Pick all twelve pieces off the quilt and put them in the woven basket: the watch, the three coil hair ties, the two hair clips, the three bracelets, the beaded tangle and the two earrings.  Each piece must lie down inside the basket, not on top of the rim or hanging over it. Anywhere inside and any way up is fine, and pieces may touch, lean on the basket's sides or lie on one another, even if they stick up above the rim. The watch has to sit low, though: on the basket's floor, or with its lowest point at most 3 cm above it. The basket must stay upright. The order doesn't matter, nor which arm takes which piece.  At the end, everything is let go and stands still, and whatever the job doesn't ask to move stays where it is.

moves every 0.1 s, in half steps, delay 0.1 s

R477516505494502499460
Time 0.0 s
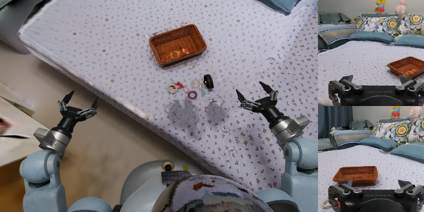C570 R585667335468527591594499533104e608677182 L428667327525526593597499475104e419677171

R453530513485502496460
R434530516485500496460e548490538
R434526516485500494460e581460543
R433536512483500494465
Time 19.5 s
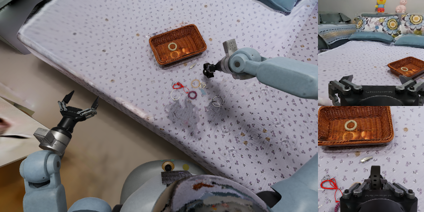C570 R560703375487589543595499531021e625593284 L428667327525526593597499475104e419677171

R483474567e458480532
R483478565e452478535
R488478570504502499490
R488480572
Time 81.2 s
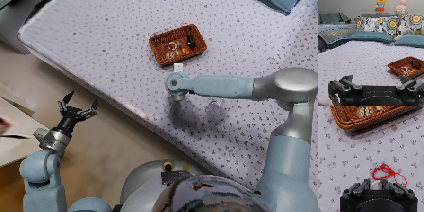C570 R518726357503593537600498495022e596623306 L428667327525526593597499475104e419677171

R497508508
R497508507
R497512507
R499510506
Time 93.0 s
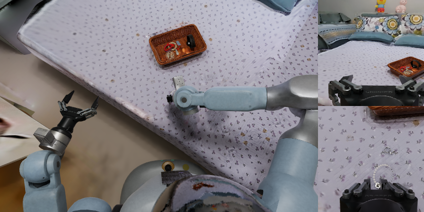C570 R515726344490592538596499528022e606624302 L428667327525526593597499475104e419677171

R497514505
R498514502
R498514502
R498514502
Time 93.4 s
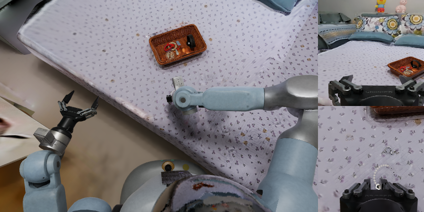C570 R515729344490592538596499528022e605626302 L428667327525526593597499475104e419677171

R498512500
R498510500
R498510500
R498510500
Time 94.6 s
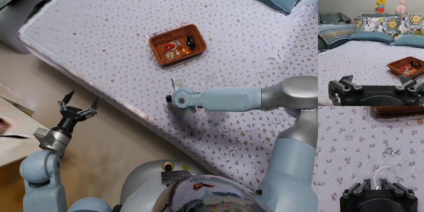C570 R514731346490592539596499528022e604627302 L428667327525526593597499475104e419677171

R500506498500500500493
R500506498500500500481
R500506498498500500484
R500504498498500500493
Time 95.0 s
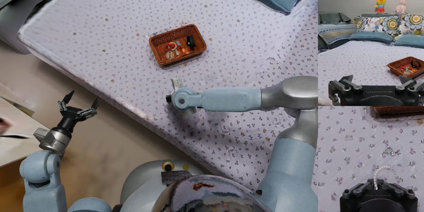C570 R514731346490592539596499528007e604627302 L428667327525526593597499475104e419677171

R500504498500500500495
R499504496500500500495
R499504496498500500495
R499488496
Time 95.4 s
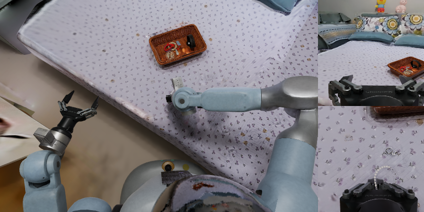C570 R514731346490591539596499528006e605626302 L428667327525526593597499475104e419677171

R499474496
R498448500
R498430502
R497450505e511490494
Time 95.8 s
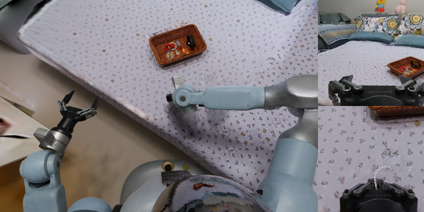C570 R514725345490592538596499528006e606624302 L428667327525526593597499475104e419677171

R496482503e506506497
R499502496
hold
hold
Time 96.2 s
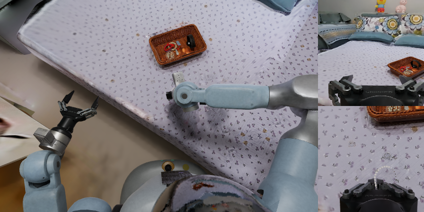C570 R514721346490592538596499528006e607623301 L428667327525526593597499475104e419677171

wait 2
R498490527
R497480553502500500495
R496472571
R496474569
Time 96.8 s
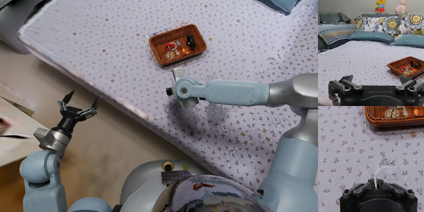C570 R514718353490592538596499529006e606622302 L428667327525526593597499475104e419677171

R496474569
R498472571504502501495e485496508
R496474571e485496508
R495478567
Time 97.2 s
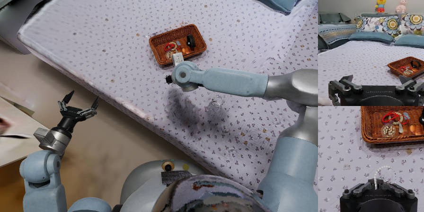C570 R513713367489591540596499528006e602620304 L428667327525526593597499475104e419677171

R498480569
R498478573
R498482573502502500495
R498484573
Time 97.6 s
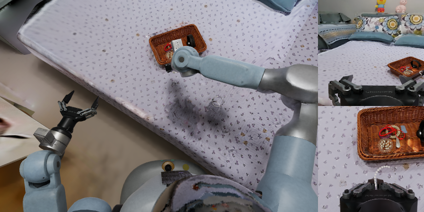C570 R513710378489591540596499529006e598618306 L428667327525526593597499475104e419677171

R498488573504502501495e464478515
R499490575e460474516
R503496576
R505500574
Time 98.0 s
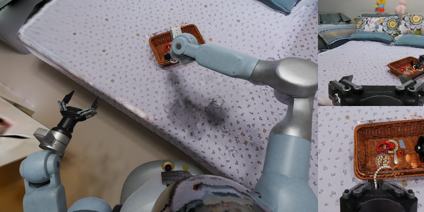C570 R511708394488590541596499529006e590616309 L428667327525526593597499475104e419677171

R504514570
R503528566502504500495
R503540552e451504511
R505540536e459500508
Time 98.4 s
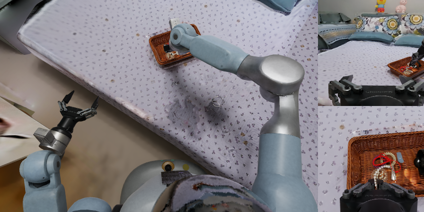C570 R510713406488590542596500528006e581618311 L428667327525526593597499475104e419677171

R508532531
R505516520
R503518508
R499520508e484496502
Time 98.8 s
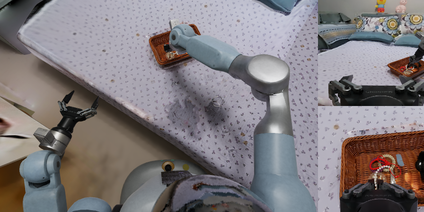C570 R511717410489590543596499527006e576619312 L428667327525526593597499475104e419677171

R499522506502500500495e482496503
R501514508
R499510508
R497514507
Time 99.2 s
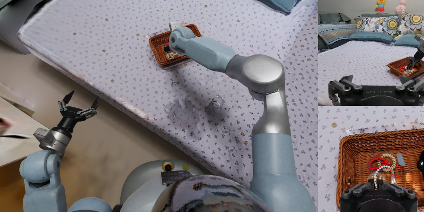C570 R511721411489590543596499527006e574619313 L428667327525526593597499475104e419677171

R499516504
R499514504
R499508504500500500517
R498504502500500500517e494490501
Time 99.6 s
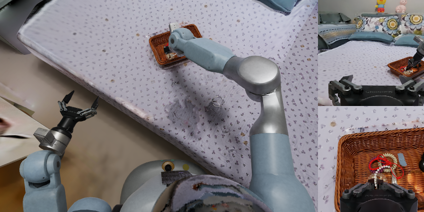C570 R511723412489590543596499527007e572621313 L428667327525526593597499475104e419677171

R498500500500500500514e496488501
R498496502
R498496502
hold
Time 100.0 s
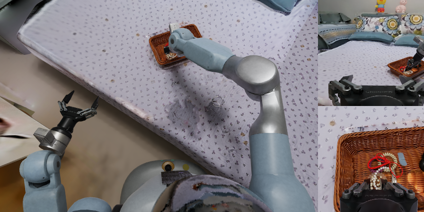C570 R511724411489590543596498527022e571620313 L428667327525526593597499475104e419677171

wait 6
R499472494500490500500
R502446488500482500500
R509434480500482498500
R510440468498482498500
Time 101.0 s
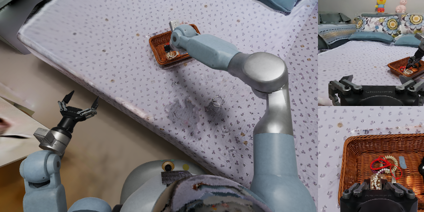C570 R511717410486590542594498535022e575615312 L428667327525526593597499475104e419677171

R505456451498480498508
R512466444498480498508e544438484
R513486434498478498506e540440482
R517496433500478498500
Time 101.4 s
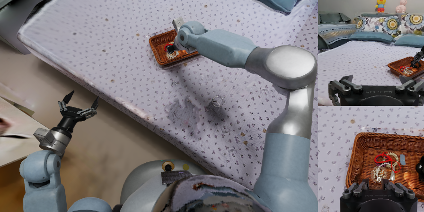C570 R513707399480590538587498549030e585603309 L428667327525526593597499475104e419677171

R518512429497480496500
R514518427496480499500
R510524432496480499500e518466485
R517528435498482498500e510464488
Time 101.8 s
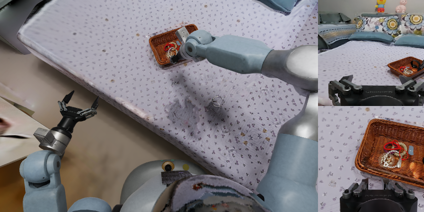C570 R516711386476591533579499561030e593597306 L428667327525526593597499475104e419677171

R518532439497480496500
R515538437496480499500
R511524464498490498500
R508522469498490498500e492482499
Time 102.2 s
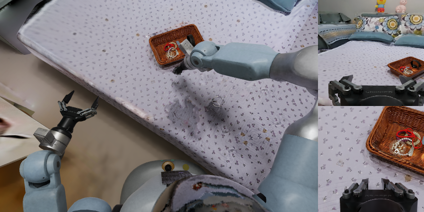C570 R519716376473592530571498570030e595594304 L428667327525526593597499475104e419677171

R505524467500488500500e488480500
R513528466500488498500
R509518477498494498500
R506512483498496498500
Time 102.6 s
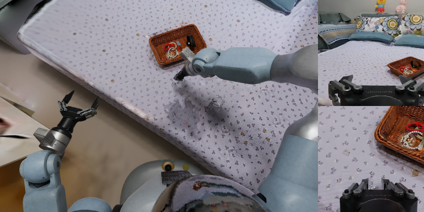C570 R520720370472592527566498575030e594592304 L428667327525526593597499475104e419677171

R506512483500494500500e492490501
R505514481500494500500e490488501
R506512485498494498500
R502510488
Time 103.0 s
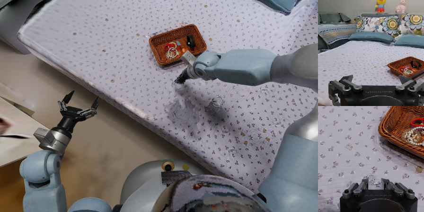C570 R521723367471592525563499578030e593590304 L428667327525526593597499475104e419677171

R505510489500496498500
R504510487
R504510487500496500500
R503508493
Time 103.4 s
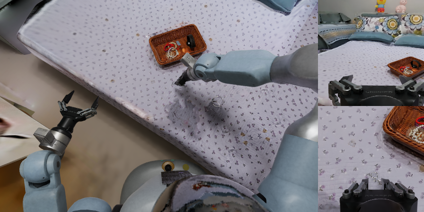C570 R521724365471592524560498580030e593590304 L428667327525526593597499475104e419677171

R504506497e492496501
Re492494501
hold
hold
